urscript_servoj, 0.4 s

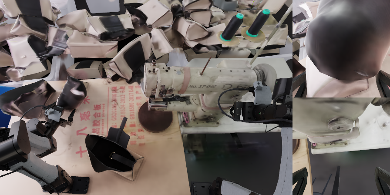R joints -12 77 97 -83 -5 -11, 276 -384 297, 45 0 -89, 0 -100 0, 98. L joints 31 105 16 73 41 27, 353 425 73, 96 -18 -21, -24 -93 -28, 98. Camera -1 -2 867, 48 0 -87, 5 -100 3
servoj([-0.2173, 1.3505, 1.6946, -1.4559, -0.0942, -0.1920]) # right
rq_move(0) # right
servoj([0.5454, 1.8289, 0.2796, 1.2729, 0.7117, 0.4761]) # left
rq_move(1) # left

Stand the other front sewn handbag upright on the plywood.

servoj([0.6099, 1.6546, 0.2328, 1.1008, 0.7177, 0.5221]) # left
rq_move(0) # left
